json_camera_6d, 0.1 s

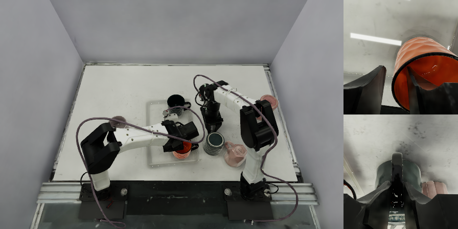R 190 77 1001, 3 60 80, 99 -13 6, 14. L 4 145 956, -7 8 99, 99 -15 8, 29. Camera 962, -1 -51 -86
{"right": {"position": [0.190, 0.077, 1.001], "rotation": [-0.145, -0.791, 0.594, 0.989, -0.134, 0.062], "gripper": 0.014}, "left": {"position": [0.004, 0.145, 0.956], "rotation": [-0.153, -0.986, 0.066, 0.986, -0.148, 0.078], "gripper": 0.029}}

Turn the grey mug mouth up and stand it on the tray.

{"right": {"position": [0.190, 0.077, 1.001], "rotation": [-0.143, -0.792, 0.594, 0.989, -0.133, 0.061], "gripper": 0.000}, "left": {"position": [0.002, 0.146, 0.954], "rotation": [-0.148, -0.986, 0.074, 0.986, -0.141, 0.089], "gripper": 0.030}}
